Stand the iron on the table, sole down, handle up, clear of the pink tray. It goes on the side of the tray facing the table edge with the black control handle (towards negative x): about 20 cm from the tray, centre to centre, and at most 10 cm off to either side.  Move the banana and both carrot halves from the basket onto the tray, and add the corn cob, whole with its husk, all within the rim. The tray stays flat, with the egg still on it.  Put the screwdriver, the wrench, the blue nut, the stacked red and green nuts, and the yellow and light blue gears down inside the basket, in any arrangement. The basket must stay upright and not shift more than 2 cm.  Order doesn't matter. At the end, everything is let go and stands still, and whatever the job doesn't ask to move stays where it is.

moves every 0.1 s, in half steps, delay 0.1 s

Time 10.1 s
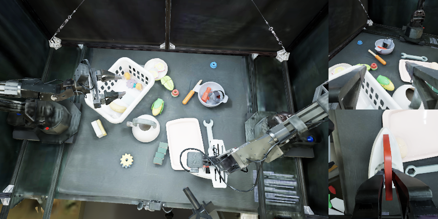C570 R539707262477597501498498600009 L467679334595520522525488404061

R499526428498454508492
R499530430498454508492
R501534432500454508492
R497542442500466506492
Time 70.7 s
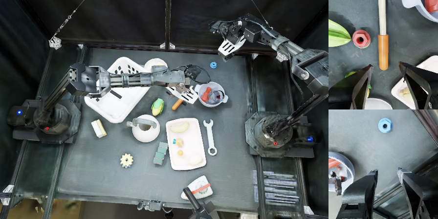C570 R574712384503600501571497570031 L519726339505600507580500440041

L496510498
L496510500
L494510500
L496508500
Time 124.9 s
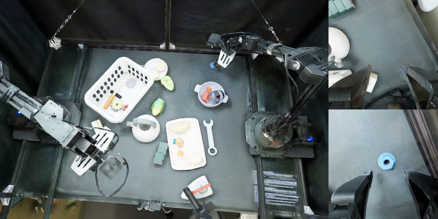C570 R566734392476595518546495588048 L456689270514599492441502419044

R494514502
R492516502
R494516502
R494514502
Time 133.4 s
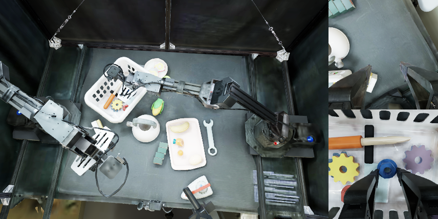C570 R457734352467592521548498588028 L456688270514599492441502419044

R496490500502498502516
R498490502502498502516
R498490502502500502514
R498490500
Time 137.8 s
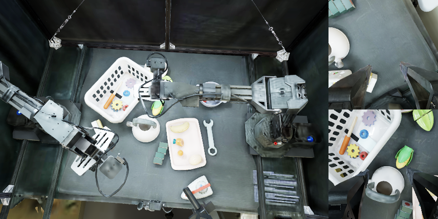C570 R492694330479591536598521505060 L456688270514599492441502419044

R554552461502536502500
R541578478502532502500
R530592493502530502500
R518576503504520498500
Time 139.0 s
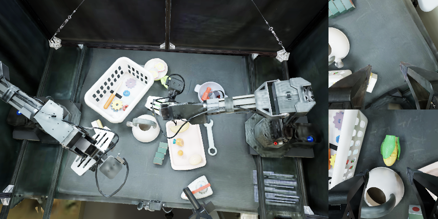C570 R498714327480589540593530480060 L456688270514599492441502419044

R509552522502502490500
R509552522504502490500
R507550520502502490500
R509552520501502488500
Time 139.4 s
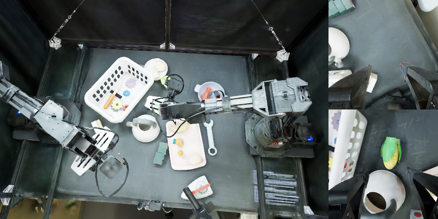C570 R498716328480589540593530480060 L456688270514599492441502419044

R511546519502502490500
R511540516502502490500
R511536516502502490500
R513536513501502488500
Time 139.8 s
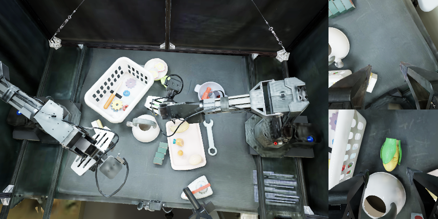C570 R497718329481589540593529480060 L456688270514599492441502419044

R513536513502502490500
R511534514502502490500
R509524512502500492500
R506516506
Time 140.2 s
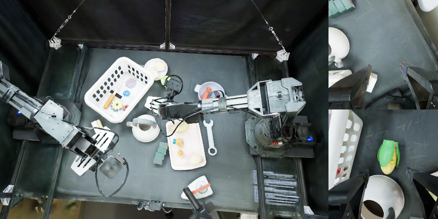C570 R498721330484590541594526479060 L456688270514599492441502419044

R502508502
hold
hold
hold
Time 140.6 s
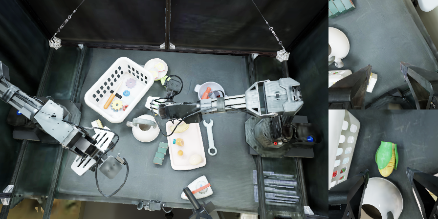C570 R499722331485590541594526479060 L456688270514599492441502419044

hold
hold
R498514508
R495528518502498498500
R493540524
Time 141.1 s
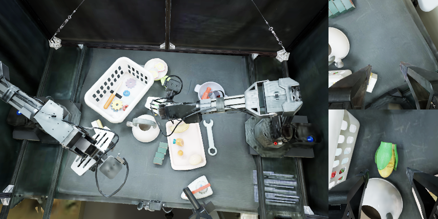C570 R499724331485590541595525480060 L456688270514599492441502419044

R493542524
R493536520
R495526514
R495522512
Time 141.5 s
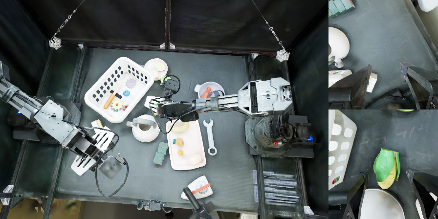C570 R498730335486590542595524481060 L456688270514599492441502419044

R494520510
R494518508
R494514508
R496514508
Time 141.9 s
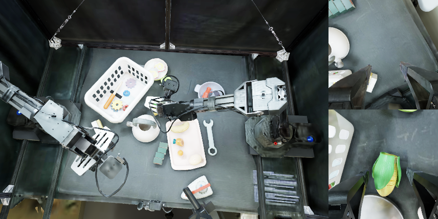C570 R497735337486590542596523482060 L456688270514599492441502419044

R494512508
R496510508
R496502504
R494498500
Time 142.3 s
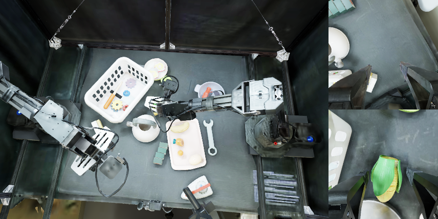C570 R497737338486590542596523482060 L456688270514599492441502419044

R494496498
R494496500
R496496500
R494496500
R496496500500502502460
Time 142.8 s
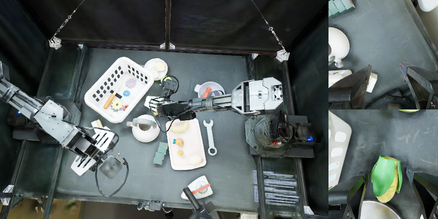C570 R497737338486590542595524481060 L456688270514599492441502419044

R496496500500502502460
R500498502502500500460
R498498500502500500460
R498498500500500500460
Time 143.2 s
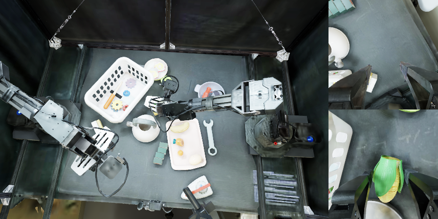C570 R497736338486590542595524481048 L456688270514599492441502419044

hold
hold
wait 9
R506488502
R512476503
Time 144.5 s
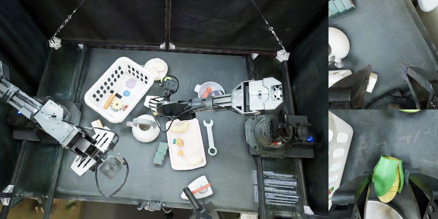C570 R497736338486590542595524480048 L456688270514599492441502419044

R522448505500496502490
R532426506500490504490
R536422500498484504490
R536432492498480502490
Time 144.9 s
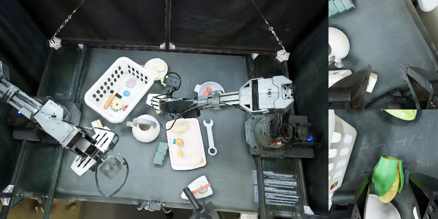C570 R500727338483590541596524487048 L456688270514599492441502419044

R541448472498478502490
R546462456496476504490
R549476442496472504490
R549482432498470506490
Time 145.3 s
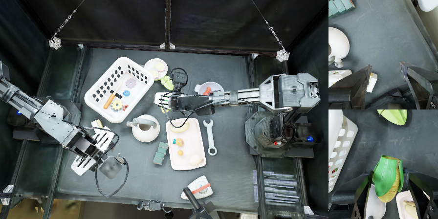C570 R506720335478590538597525498048 L456688270514599492441502419044

R549486428500468506490
R552490425500466504490
R552494425502466504490
R554498425502466504490
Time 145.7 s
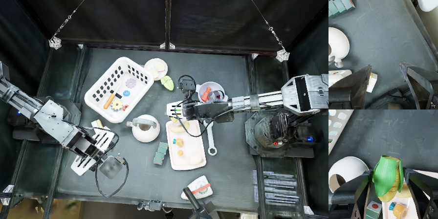C570 R514718323469589533595527515048 L456688270514599492441502419044

R539500446502476504490
R539504446502476504490
R545506442504472504490
R539508446502476504490
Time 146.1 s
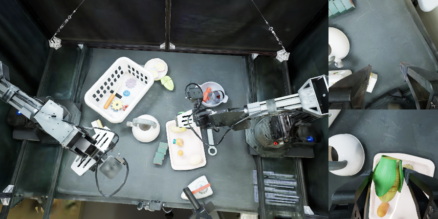C570 R522717312461588528590530533048 L456688270514599492441502419044

R539514440502474504490
R545524438504474504490
R538522448504478504490
R532530454504480502490
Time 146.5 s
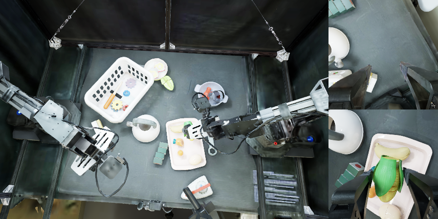C570 R527718303455586524584532544048 L456688270514599492441502419044

R528538461504482502490
R524548465502488500490
R523552471502492498490
R517544481502496496490
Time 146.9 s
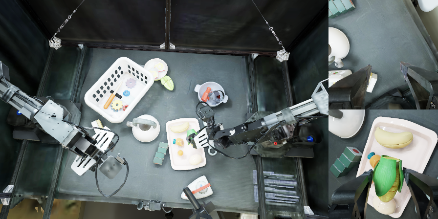C570 R530723297450584521579534550048 L456688270514599492441502419044

R516540491502496496490
R514540495502496496490
R514540497
R512536497502498494490
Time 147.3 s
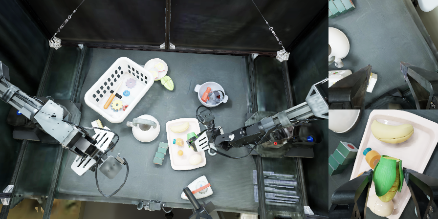C570 R531727295450584521579535551048 L456688270514599492441502419044

R512532499502498494490
R514534499
R512532499
R514530501
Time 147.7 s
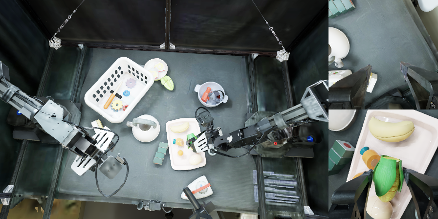C570 R530730295450584521579535551048 L456688270514599492441502419044

R514524499
R514520499
R516518499
R514516499
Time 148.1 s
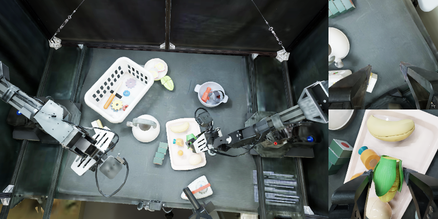C570 R530732295450584521578534552048 L456688270514599492441502419044

R514516499502500496514
R516516499502500494514
R510512500500498496512
R508508502
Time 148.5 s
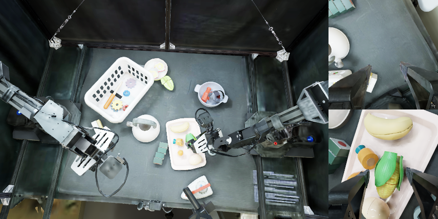C570 R531733295451584521579533551059 L456688270514599492441502419044

R506504502
hold
hold
hold
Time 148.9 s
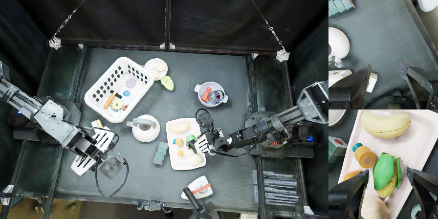C570 R532734295451585520579533552060 L456688270514599492441502419044

hold
R504494500
R504484494
R512472491
R513462485
R515462483500502500500
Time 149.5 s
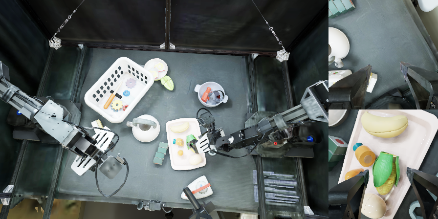C570 R534731294452585521579532552060 L456688270514599492441502419044

R515466485500504498500
R513468485498508496500
R507466486498512494500
R509462484498514492500
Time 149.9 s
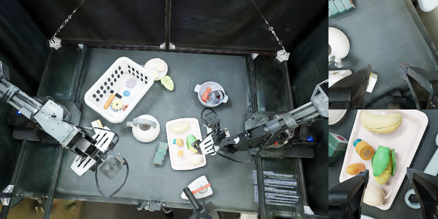C570 R537727293455586523582529550060 L456688270514599492441502419044

R515462481500516490500
R521462483500516490500
R525464483500516490500
R527464487500518490492
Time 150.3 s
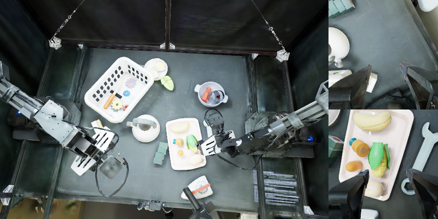C570 R543721292466590529589521541060 L456688270514599492441502419044

R529466487501518488492
R531466486501520488489
R531466486501520488494
R531470488504520490492
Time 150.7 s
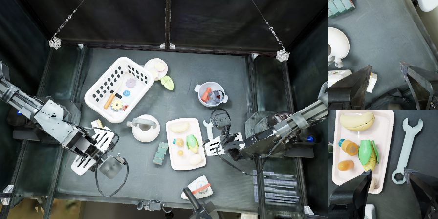C570 R550717291478592534594511531048 L456688270514599492441502419044

R536476492504520490494
R524502503505522488500
R513526513505524488500
R501540518506522490500
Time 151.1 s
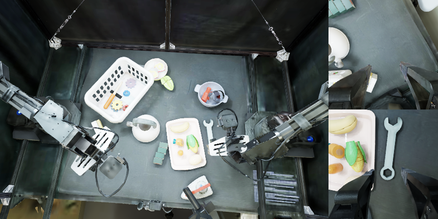C570 R556717292490592539598502520043 L456688270514599492441502419044

R497540520504518494500
R493534518502512496500
R495526514502508498500
R497522514502506500500
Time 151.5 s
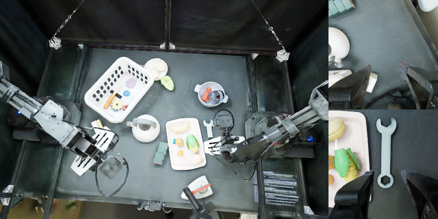C570 R556723294496591541599498513043 L456688270514599492441502419044

R499520512
R497518512
R496516510
R497516512
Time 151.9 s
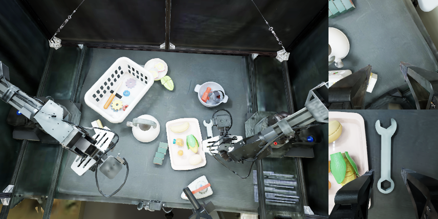C570 R555726296497591541599497512043 L456688270514599492441502419044

R499516512
R499516512
R498510508
R498504506
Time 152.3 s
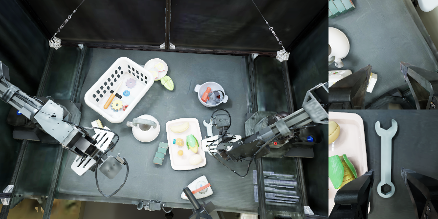C570 R555729297497591541599497512043 L456688270514599492441502419044

hold
R500500504
hold
R498500504
R500502504
